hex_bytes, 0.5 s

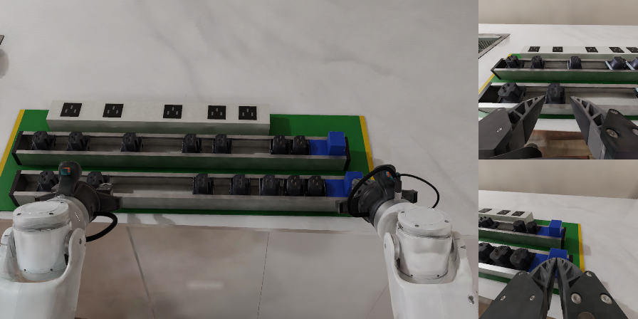R 245 796 557, -14 54 83, 99 0 17, 0. L -269 804 542, 0 61 79, 100 0 0, 41. Camera 884, 1 79 61, 100 -2 0

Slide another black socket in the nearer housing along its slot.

8048028068068037ECFFF7EBE317967F88007FE7AC
